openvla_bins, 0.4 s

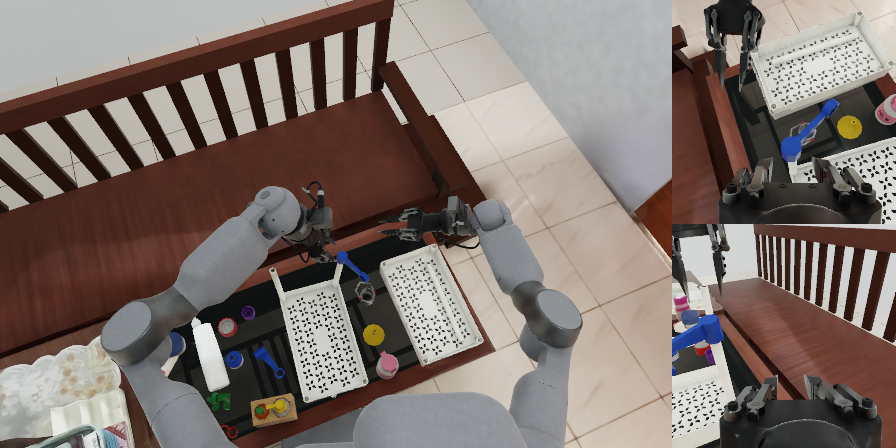R 128 8 1344, -89 8 44, 14 -89 43, 29. L -6 72 1244, 40 34 85, 1 93 -38, 43. Camera 1461, -1 -44 -90

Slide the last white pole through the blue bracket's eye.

128 128 128 128 128 128 88 134 133 141 129 128 128 128
